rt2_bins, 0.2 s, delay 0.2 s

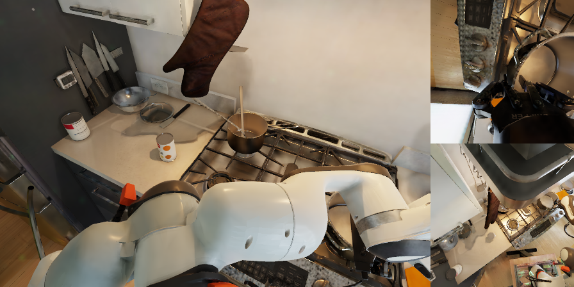R 697 -284 105, 11 10 -99, 76 63 14, 38. Camera 214 -251 788, 40 59 -70, 82 -57 -1

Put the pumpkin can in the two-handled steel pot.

0 128 128 128 128 128 128 145
